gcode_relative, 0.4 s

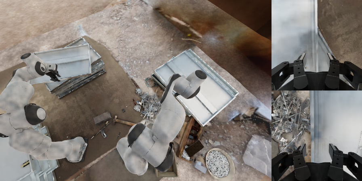R 472 -662 339, 0 0 -100, 61 -79 0, 50. L 619 499 262, -1 -2 -100, -97 -24 1, 45. Camera 161 -304 1171, 36 2 -93, 4 -100 0

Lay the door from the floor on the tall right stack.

T1 G91 G1 X0.9 Y-0.4 Z-8.3 A0.2 B0.2 C-0.1 S10.2
T2 G91 G1 X-0.3 Y0.2 Z-7.0 A-0.2 B0.1 C-0.2 S45.0
